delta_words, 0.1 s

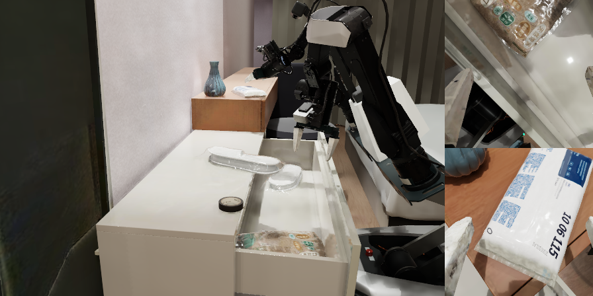R 146 192 1769, -56 47 68, 76 -2 64, 101. L 251 319 1071, -21 97 -13, -71 -6 70, 100. Camera 699, 0 28 96, 100 1 0

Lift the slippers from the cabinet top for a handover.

R right 11 up 1 near 32 tipnear 2 ccw 7 tipright 2 L left 12 down 3 away 16 tipnear 1 cw 9 tipleft 3 open 1
